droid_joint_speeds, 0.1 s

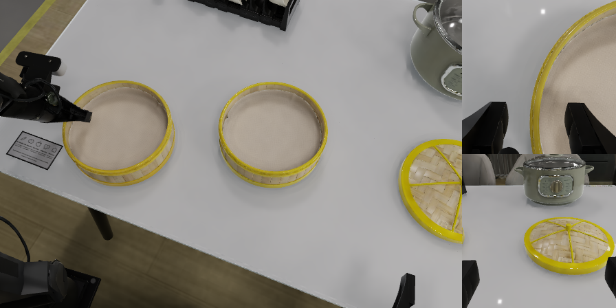R joints -1 -1 2 3 10 1, 176 -284 155, 98 2 -19, 2 -100 -1, 90. L joints 29 97 -51 -29 32 49, 317 421 67, 47 1 -88, 4 -100 1, 41. Camera 17 -22 737, 42 14 -90, 32 -95 0

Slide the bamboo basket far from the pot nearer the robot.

[0.00, 0.00, 0.00, 0.00, 0.00, 0.00, 0.00, 0.02, -0.01, 0.02, -0.09, -0.01, 0.06, 0.55]
